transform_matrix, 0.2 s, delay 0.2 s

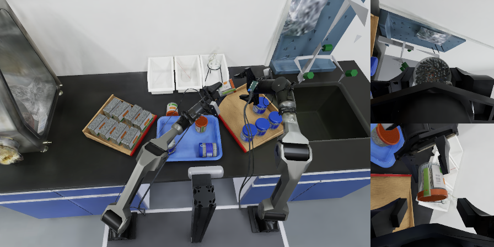R 507 -237 283, 61 49 -62, 55 30 78, 83. L 540 -165 227, 56 -78 27, 11 39 91, 60. Camera -174 33 1032, 55 -2 -83, -5 -100 -1
right matrix: -0.571 0.549 0.611 0.507 0.817 0.301 0.492 -0.237 0.086 0.780 -0.620 0.283; gripper: 0.083
left matrix: 0.821 0.112 0.560 0.540 0.481 0.394 -0.783 -0.165 -0.308 0.912 0.269 0.227; gripper: 0.060

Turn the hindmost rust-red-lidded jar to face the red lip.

right matrix: -0.571 0.548 0.611 0.507 0.816 0.302 0.492 -0.237 0.085 0.780 -0.620 0.283; gripper: 0.084
left matrix: 0.824 -0.085 0.560 0.534 0.557 0.301 -0.774 -0.168 -0.102 0.950 0.295 0.239; gripper: 0.041
